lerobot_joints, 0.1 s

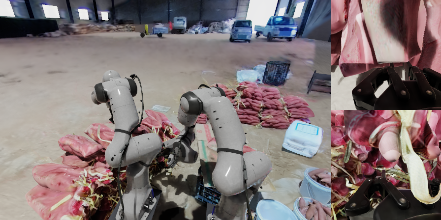R joints 44 39 0 -131 148 117 24, 368 281 56, 26 91 -31, 88 -36 -31, 63. L joints 44 39 -2 -85 -8 100 -25, 470 600 160, -19 -38 -90, -93 37 4, 32. Camera -520 -73 883, 86 25 -45, 28 -96 0
{"right_j1.pos": 44.4, "right_j2.pos": 38.6, "right_j3.pos": -0.2, "right_j4.pos": -130.6, "right_j5.pos": 147.8, "right_j6.pos": 117.0, "right_j7.pos": 23.8, "right_grip.pos": 71, "left_j1.pos": 44.4, "left_j2.pos": 38.9, "left_j3.pos": -2.3, "left_j4.pos": -85.1, "left_j5.pos": -7.8, "left_j6.pos": 100.2, "left_j7.pos": -24.6, "left_grip.pos": 37}

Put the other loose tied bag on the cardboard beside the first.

{"right_j1.pos": 44.0, "right_j2.pos": 38.2, "right_j3.pos": 0.1, "right_j4.pos": -130.9, "right_j5.pos": 147.7, "right_j6.pos": 117.1, "right_j7.pos": 23.7, "right_grip.pos": 71, "left_j1.pos": 44.1, "left_j2.pos": 34.8, "left_j3.pos": -3.7, "left_j4.pos": -92.1, "left_j5.pos": -10.2, "left_j6.pos": 100.6, "left_j7.pos": -24.9, "left_grip.pos": 38}
